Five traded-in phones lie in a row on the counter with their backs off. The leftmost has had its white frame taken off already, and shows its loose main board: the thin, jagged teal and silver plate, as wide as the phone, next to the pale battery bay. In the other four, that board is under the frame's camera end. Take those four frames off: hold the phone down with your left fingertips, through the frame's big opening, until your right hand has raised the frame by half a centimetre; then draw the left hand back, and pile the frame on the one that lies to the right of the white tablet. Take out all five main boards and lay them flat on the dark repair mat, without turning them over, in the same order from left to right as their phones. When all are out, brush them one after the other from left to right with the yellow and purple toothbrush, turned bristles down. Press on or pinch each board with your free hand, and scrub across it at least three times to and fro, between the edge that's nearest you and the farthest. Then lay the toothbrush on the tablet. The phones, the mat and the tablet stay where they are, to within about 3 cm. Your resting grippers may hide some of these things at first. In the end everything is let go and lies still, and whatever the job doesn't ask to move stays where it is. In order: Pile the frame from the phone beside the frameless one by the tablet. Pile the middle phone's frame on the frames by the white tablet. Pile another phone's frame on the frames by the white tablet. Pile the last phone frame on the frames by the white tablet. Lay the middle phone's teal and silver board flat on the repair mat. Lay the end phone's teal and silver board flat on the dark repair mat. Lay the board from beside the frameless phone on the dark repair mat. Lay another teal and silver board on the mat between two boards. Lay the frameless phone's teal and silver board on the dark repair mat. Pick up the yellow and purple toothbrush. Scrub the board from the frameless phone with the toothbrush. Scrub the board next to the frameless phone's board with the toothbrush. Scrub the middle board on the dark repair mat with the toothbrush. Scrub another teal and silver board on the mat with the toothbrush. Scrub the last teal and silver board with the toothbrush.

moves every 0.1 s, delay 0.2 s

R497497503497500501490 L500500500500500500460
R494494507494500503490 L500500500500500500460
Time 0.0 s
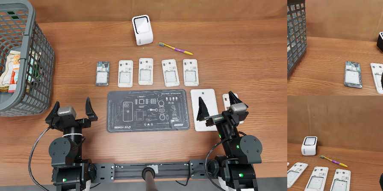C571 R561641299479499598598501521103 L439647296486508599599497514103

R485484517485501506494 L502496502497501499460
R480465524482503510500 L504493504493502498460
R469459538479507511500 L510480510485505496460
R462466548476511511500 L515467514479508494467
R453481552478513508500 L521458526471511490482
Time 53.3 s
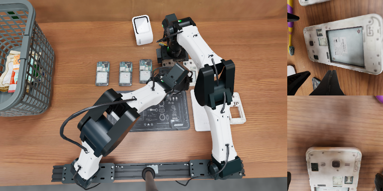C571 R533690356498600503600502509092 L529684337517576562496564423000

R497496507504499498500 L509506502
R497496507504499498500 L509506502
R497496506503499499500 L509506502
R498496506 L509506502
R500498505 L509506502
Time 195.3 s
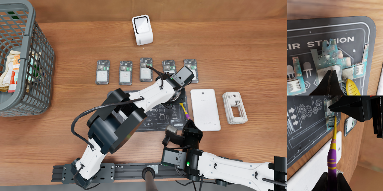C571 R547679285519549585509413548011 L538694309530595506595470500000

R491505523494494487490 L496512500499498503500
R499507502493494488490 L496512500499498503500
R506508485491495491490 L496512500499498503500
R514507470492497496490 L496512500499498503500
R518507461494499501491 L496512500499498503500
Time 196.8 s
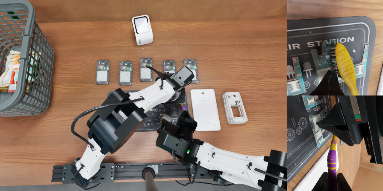C571 R545679292521547586507412547011 L538694309530595506595470500000

R499504501495498497490 L496512501499498503500
R499504501495499498490 L496512500499498503500
R499504501495499498491 L496512500499498503500
R499504501495499498491 L496512500499498503500
R499504501495499498490 L496512500499498503500
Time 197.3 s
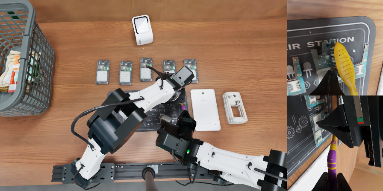C571 R545679292521547586503412547011 L538694309530595506595470500000

R499504501496499499491 L496512500499498503500
R499504501496499499490 L496512500499498503500
R499505501495499499491 L496512500499498503500
R499505500495499499490 L496512500499498503500
R499505500495499499490 L496512500499498503500
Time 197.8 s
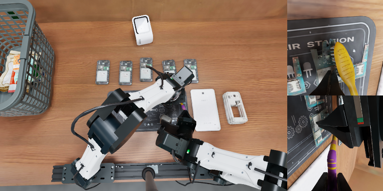C571 R545678293521547586503412547011 L538694309530595506595470500000

R499504500496499499490 L496512500499498503500
R499504500496499499490 L496512501499498503500
R499504500496499499490 L496512501499498503500
R499505500496499499490 L496512500499498503500
R499505500495499499490 L496512500499498503500
R499504500496499499490 L496512500499498503500
R499504500496499499490 L496512500499498503500
R499504500496499499490 L496512500499498503500
R499504500496499499490 L496512500499498503500
R499504500496499499490 L496512500499498503500
R499504500496500499490 L496512500499498503500
R499504500496499499490 L496512500499498503500
R499504500497499500490 L496512500499498503500
R499504499497499500490 L496512501499498503500
R500504498497499500491 L496512501499498503500
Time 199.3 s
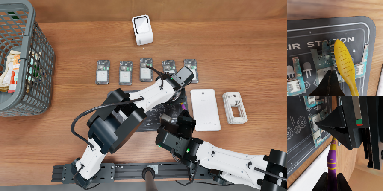C571 R545678293521547586502412548011 L538694309530595506595470500000

R500504498497499500491 L496512500499498503500
R500498500499499501491 L500488503501498501500
R501491502501500501491 L503464507503498499500
R502484503502500503491 L496448506503498499500
R502478505503500504491 L491433508505498496500
R505475505504503507490 L478417510508498494500
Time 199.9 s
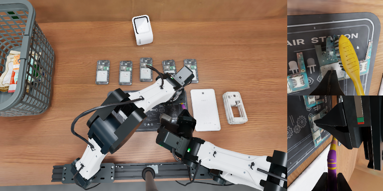C571 R545678293520549585502413549011 L536693306526597502597474501000

R510475503505506507490 L463410512509498493500
R511481503508514516490 L444421510509501498500
R511485505511521525490 L433439504508504504500
R516491506515532537490 L432457500508508509500
R521493506519539545490 L434464500509510511500
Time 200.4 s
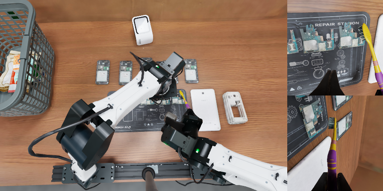C571 R549674293522551583515414549011 L519667307526596506597474501000

R523495506524544551490 L443470502509510510500
R523496506529547555490 L451473503508509509500
R524499505532547555490 L465477503507507506500
R525503504534547554490 L474480502507505504500
R525506502533544548490 L484482502506503502500
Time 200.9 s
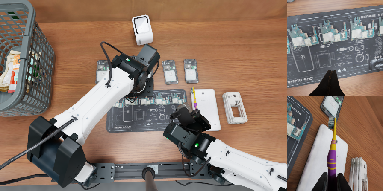C571 R557676293536552578575435509011 L498660306513599508599488490000

R527510499531540542490 L489483502505501501500
R524510498528533533490 L492485502504500501500
R521509498525528527490 L493485502504499500500
R517513498518519517490 L494484503505498500500
R513516499514513509490 L494485503505498499500
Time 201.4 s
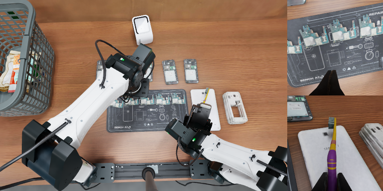C571 R563683293545551573589484456011 L495660306511599509599490486000

R512513498509508502490 L494485503504498499500
R512508498507505498490 L494485501504498499500
R511500498506504498490 L494484502504498499500
R511499497504503497490 L494485502504498499500
R510498497503503498490 L494484502504498499500
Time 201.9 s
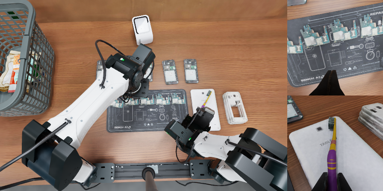C571 R564689294547549574585498447011 L495660306511599509599490486000

R510498497503502497490 L494484502504498499500
R509498497503502498490 L494484502504498499500
R509497497503502497490 L494484502504498499500
R509497497503502497490 L494484503504498499500
R509497497503502497490 L496486503504498499500
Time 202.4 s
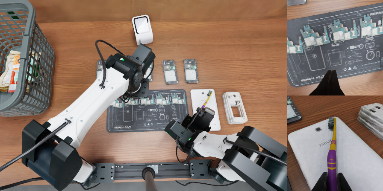C571 R564689294547548574585498447011 L495659306511599509599490486000

R509497497503502497490 L497489503503499499500
R509497497503502497490 L497489503503499499500
R509497497503502497490 L497489503503499499500
R509497497503502497490 L497489503503499499500
R507497498503502498490 L497489503503499499500
R505497499502501499490 L498490503503499499500
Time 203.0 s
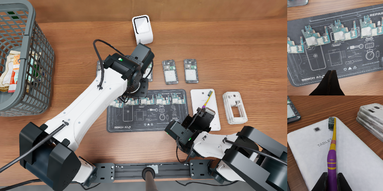C571 R565689293548548573584497446011 L494659306511599510599490487000

R503496500 L499492503
R502496501 L500495503
R501496502 L500496502
R500496502 L500496502
R500496502 L500496502
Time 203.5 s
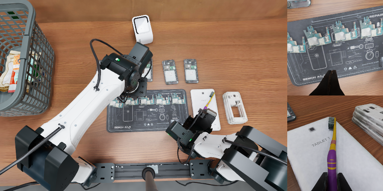C571 R567689293549547573584497446011 L494657306512599511599490487000

R499496502 L501496502
R499496502 L501496502
R499496502 L501496502
R500496502 L501496502
R499496502 L501496502
R500496501 L501497503
R499496502 L501497502
R499496502
R499496502
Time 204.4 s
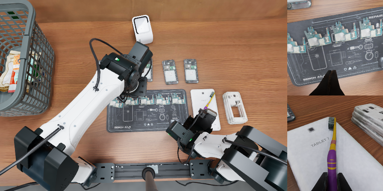C571 R567689293549547573584497445011 L494656306512599512599490487000

R499496502
R499496502502500499540 L500499501500500500540
R499496501502500499540 L500500501500500500540
R499497501502500500527 L500500501500500500533
R498498502 L500501500500500500511
R498498501 L500501500500500500505
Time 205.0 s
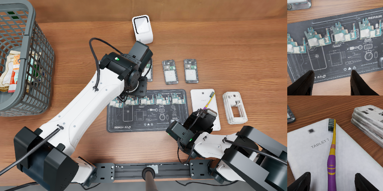C571 R567689293550546573584497445049 L494656306512599512599490487045

R499498501
R499498501
R499498501
R499498501
R499499501
R494490504502500502500
R490481507504500504500
R487467506505500505500
R485458506505500506500
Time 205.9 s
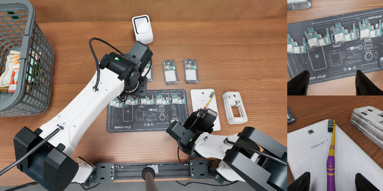C571 R568687292550546573584495445049 L494656306512599512599490487049

R485450502506500507500
R483446499506500508500
R484454498506500507500
R485464498506501507500
R489477498505501506500
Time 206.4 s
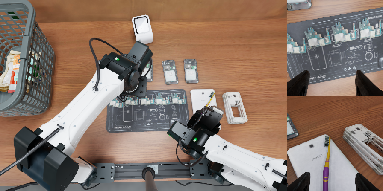C571 R567670290551546572584492446049 L494656306512599512599490487049

R490484500505501506500
R490489502505500506500
R490491504504500505500
R491492504504499504500
R491492504503499504500
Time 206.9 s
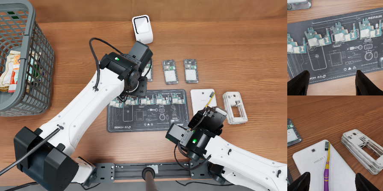C571 R566665288552546572583494444049 L494656306512599512599490487049

R492493503503499503500
R492493503503499503500
R492493503503499503500
R492493503502499503500
R492493503502499503500
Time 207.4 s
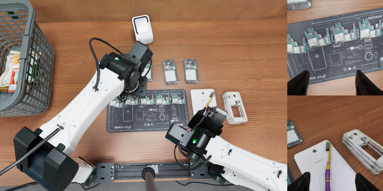C571 R566665289552546572583495444049 L494656306512599512599490487049

R492493504502499503500
R492493504502499503500
R492493503502499503500
R491494503502499503500
R492494503502499503500
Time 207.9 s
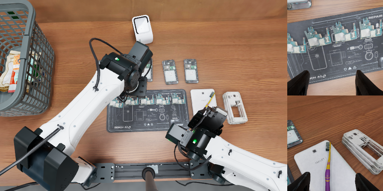C571 R566665289552546572583495444049 L494656306512599512599490487049

R492494504502499503500
R492494504502499503500
R492494503502499502500
R492494503502499502500
R492494504502499503500
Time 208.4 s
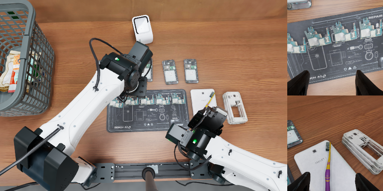C571 R566665289552546572583495444049 L494656306512599512599490487049

R491494504502499502500
R492494503502499502500
R492494504502499502500
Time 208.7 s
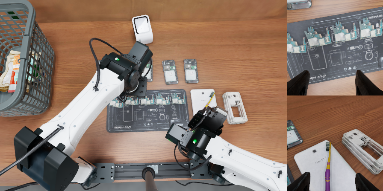C571 R566665289552546572583495444049 L494656306512599512599490487049

R492494504502499502500
R492494503502499502500
R492494503502499502500
R491494504502499502500
R491494504502499502500
R491494504502498502500
R492494504502499502500
R492494503
R492494503502498502500
R491494504502498502500
R492494504502499502500
R492494503
R492494504502498502500
done
